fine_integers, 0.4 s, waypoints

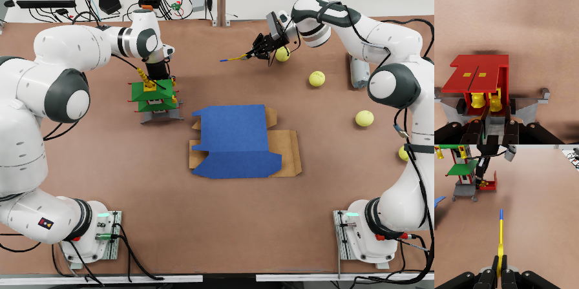R 687 -111 112, -13 82 -56, 99 15 -1, 7. L 518 268 58, -41 -4 -91, 8 -100 1, 23. Camera -81 21 1039, 35 1 -94, 0 -100 -1
68727,-11071,11206,-14905,-17227,-7771,716,51789,26823,5816,30469,1270,-6494,2292

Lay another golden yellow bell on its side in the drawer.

68730,-11073,11183,-14908,-17233,-7760,23,55415,27881,18721,33752,5319,-6391,2345
